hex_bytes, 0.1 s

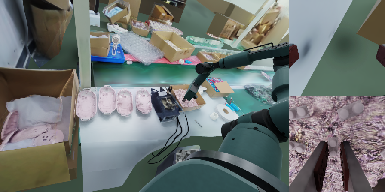R 460 603 603, 0 100 0, -50 0 -87, 12. L -464 828 -148, -38 84 39, 72 0 69, 86. Base. Head -47 55. Camera 641, 21 72 67, 96 -28 0

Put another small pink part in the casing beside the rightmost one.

800800800800800800FFF800800800800800800000800800800800800
